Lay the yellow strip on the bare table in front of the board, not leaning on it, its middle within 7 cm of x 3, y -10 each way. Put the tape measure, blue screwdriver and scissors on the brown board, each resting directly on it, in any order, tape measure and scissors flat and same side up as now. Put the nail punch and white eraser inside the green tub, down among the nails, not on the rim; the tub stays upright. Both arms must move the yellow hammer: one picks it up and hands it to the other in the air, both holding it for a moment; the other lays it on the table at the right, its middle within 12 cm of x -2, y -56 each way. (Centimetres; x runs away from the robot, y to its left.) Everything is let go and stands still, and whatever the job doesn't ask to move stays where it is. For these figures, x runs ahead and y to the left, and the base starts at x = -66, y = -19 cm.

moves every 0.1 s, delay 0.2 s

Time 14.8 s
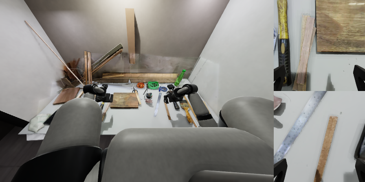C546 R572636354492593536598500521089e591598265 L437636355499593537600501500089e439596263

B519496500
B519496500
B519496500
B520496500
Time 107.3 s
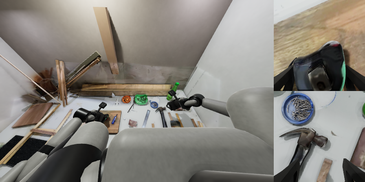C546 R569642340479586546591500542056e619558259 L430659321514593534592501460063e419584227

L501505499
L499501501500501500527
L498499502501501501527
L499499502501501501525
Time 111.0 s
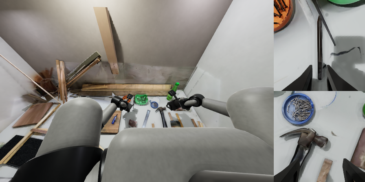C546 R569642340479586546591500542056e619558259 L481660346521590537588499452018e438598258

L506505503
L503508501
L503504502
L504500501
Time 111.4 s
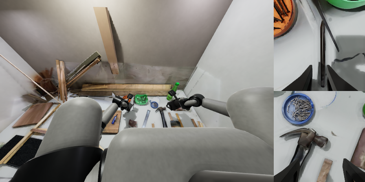C546 R569642340479586546591500542056e619558259 L481662348520590538588501453018e440599259

L503497501
L502497501
L502498501
L502498501
L502498501
L501498501
hold
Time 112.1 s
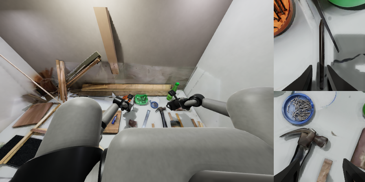C546 R569642340479586546591500542056e619558259 L482664348520590538588500453018e440599259

hold
L501501502
L503503503
L503503503
L504503502
L503504503
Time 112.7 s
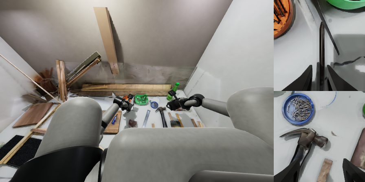C546 R569642340479586546591500542056e619558259 L483664349520590538588500453018e441599260

L502503502
L503503502
L503504504
L503503503
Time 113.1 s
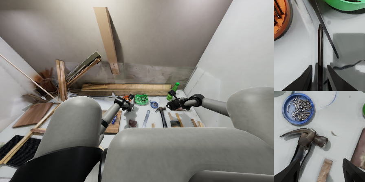C546 R569642340479586546591500542056e619558259 L483666350520590538588500453018e442600261

L503502503
L503504503
L502503502
L502503502
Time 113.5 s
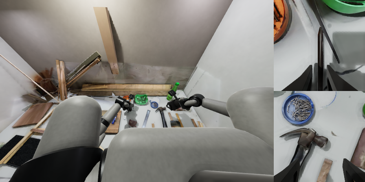C546 R569642340479586546591500542056e619558259 L484668351520590538588500453018e443600262

L502504503
L502504502
L502502500
L500501500
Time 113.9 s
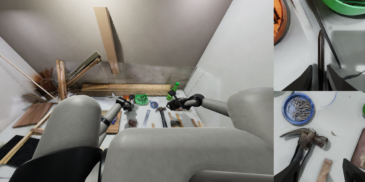C546 R569642340479586546591500542056e619558259 L485669352520590538588500453018e444600263

L501502500
L501503500
L501502500
L500502500
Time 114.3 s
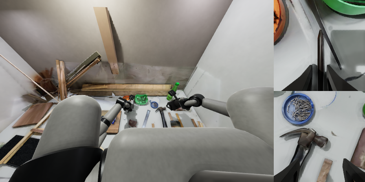C546 R569642340479586546591500542056e619558259 L485670352520590538588500453018e445600263

L501503499
L500500500
hold
hold
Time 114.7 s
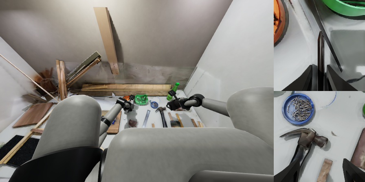C546 R569642340479586546591500542056e619558259 L485671353520590539588500453018e445600263

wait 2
L500500499500500500492
L500499497499500501492
L500499497499500501485
L500500498500500500489
L500500498500500500493
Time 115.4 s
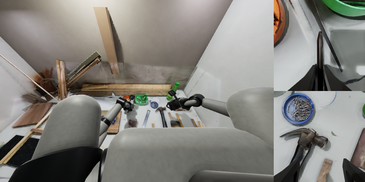C546 R569642340479586546591500542056e619558259 L485671353520590538588500453009e445600263

L500500499500500500493
L500499499500500500493
L500487498
L499474498
L497467500
L492469500
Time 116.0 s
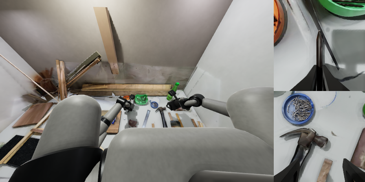C546 R569642340479586546591500542056e619558259 L486667352521590538588500452007e444600263

L493482500
L495494500
L496501499
L496501499
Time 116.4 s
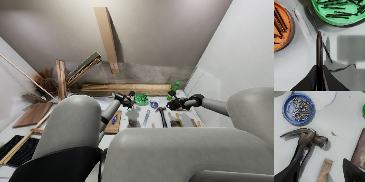C546 R569642340479586546591500542056e619558259 L486657352521590539588500452007e442599263

L496501499
L496501499
L497500499
L497500500
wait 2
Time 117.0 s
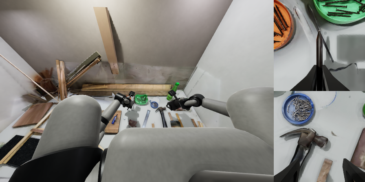C546 R569642340479586546591500542056e619558259 L485658352521590539588500452007e442599263

hold
hold
L512497509500503499493
L524495519500506498493
L534490527501508497493
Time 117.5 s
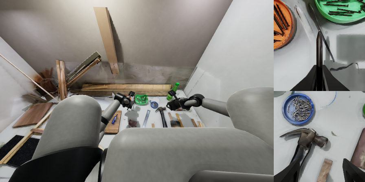C546 R569642340479586546591500542056e619558259 L485659352520590538588500452007e443598264

L526485524503505497493
L523487522503505499493
L527492522501507499493
L535491526501508498493
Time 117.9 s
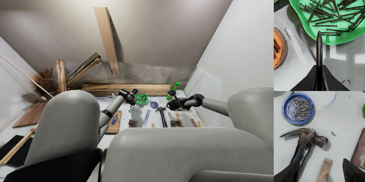C546 R569642340479586546591500542056e619558259 L493657359524590536585498447007e446596272

L525486523503505498493
L524487521504505499493
L528492521503507499493
L533492523503508499493
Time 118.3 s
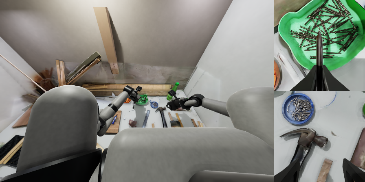C546 R569642340479586546591500542056e619558259 L502656366528590535581498441007e452592281

L526487521504506499493
L517498513502504500493
L510512506500504501493
L507516503499503502493
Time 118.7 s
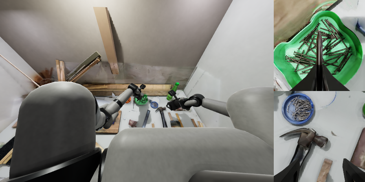C546 R569642340479586546591500542056e619558259 L510655373531588535577499436007e458589287

L509511502499503502493
L511504505500503501493
L510503504500503500493
L507505502500503500493
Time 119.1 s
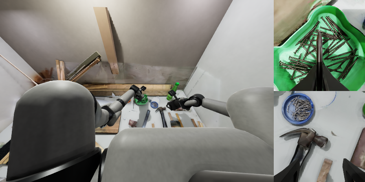C546 R569642340479586546591500542056e619558259 L511662374528590533576500435007e462588289

L505505501
L506500502
L507499503
L506501503
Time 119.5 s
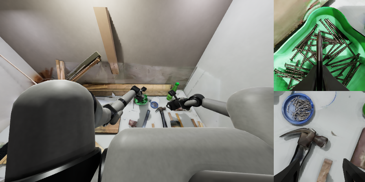C546 R569642340479586546591500542056e619558259 L512665374528591532575499434007e464587291

L504500502
L505497502501502500515
L505496502501502500515
L505496502501502500513
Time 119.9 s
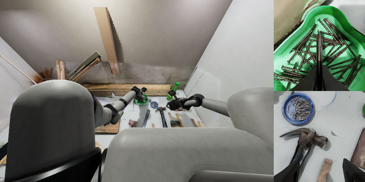C546 R569642340479586546591500542056e619558259 L513667374528591532575500434008e465587291

L504496502
L504496502
L504497501
L503498501
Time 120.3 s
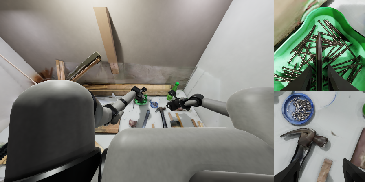C546 R569642340479586546591500542056e619558259 L513667375529590532574500433020e465587291

hold
hold
hold
hold
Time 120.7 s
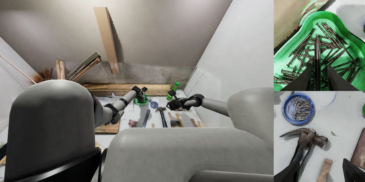C546 R569642340479586546591500542056e619558259 L514666375529590532574500432020e465587291

hold
L500483500
L500467500
L489462490500498499500
L476468479500496499500
L467490468497495501500
L465508464494495503500
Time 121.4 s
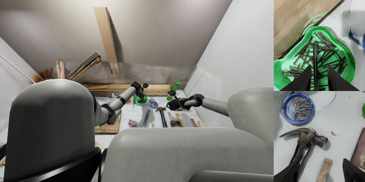C546 R569642340479586546591500542056e619558259 L515652374532589534573500432020e460587289

L467509466495495503500
L471504468497495502500
L472503468497496501500
L471506466496496502500
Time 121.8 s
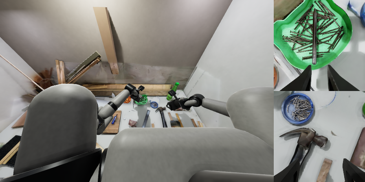C546 R569642340479586546591500542056e619558259 L504651362528591532576499435020e448591280

L470506467497496503505
L471504467497496503505
L472505466497497502500
L472505466497497503500e478497473
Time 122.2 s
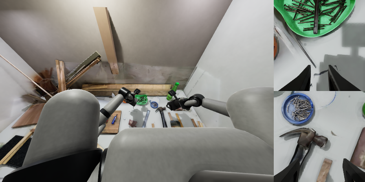C546 R569642340479586546591500542056e619558259 L494651350526592531579498439023e441594270

L471505465496497504500
L471503467497498504500
L471503468497498505500
L473504465496499505500
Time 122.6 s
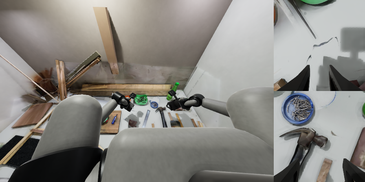C546 R569642340479586546591500542056e619558259 L485651339522593529581499441024e433593260

L475504466496499505500
L482503477497499504500
L487510482498497502500
L488514486499495500500e496498485
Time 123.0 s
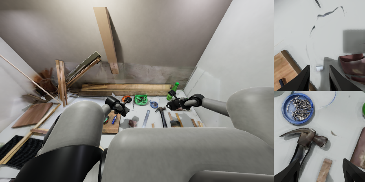C546 R569642340479586546591500542056e619558259 L476652328517595526581501442024e427592251

L488516486499495500500e496498485
L490513487499496500500
L490510491499496501500
L493506493499497501500
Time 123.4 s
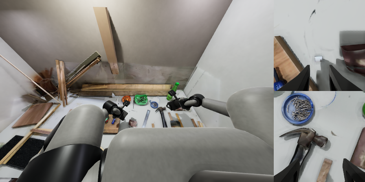C546 R569642340479586546591500542056e619558259 L472657323516595526584500446024e426592246

L497505497
L499506500
L499508501
L500507501
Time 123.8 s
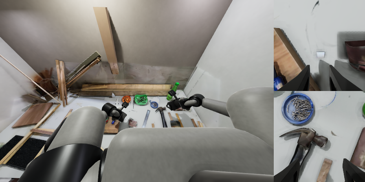C546 R569642340479586546591500542056e619558259 L470659321515595526586500448024e426592243

L499505504
L499503503
hold
hold
